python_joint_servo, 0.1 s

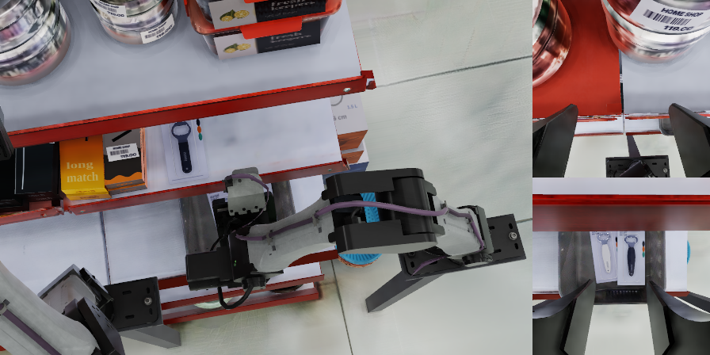R joints 87 123 69 -36 51 88, 126 38 279, 78 -4 -63, -3 -100 3, 49. L joints 32 65 115 -87 28 20, 187 349 733, 85 -1 -53, -3 -100 -2, 87. Camera -152 52 1430, 28 -5 -96, -18 -98 0
right.servo_j([1.527, 2.153, 1.198, -0.621, 0.891, 1.541])
right.gripper.move(0.049)
left.servo_j([0.563, 1.126, 2.008, -1.527, 0.481, 0.356])
left.gripper.move(0.087)

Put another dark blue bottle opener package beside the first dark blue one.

right.servo_j([1.563, 2.202, 1.135, -0.514, 0.947, 1.569])
